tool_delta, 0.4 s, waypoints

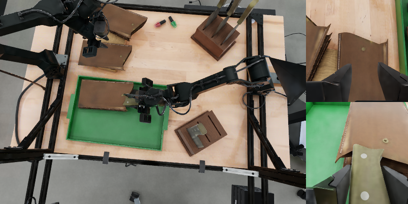R -78 899 186, -82 58 3, 5 1 100, 33. L -183 805 410, 49 87 -5, -10 0 -99, 28. Camera 967, 1 98 20, 100 -1 0

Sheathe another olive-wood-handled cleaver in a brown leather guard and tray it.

R496500503500498499467 L501500499500501500501
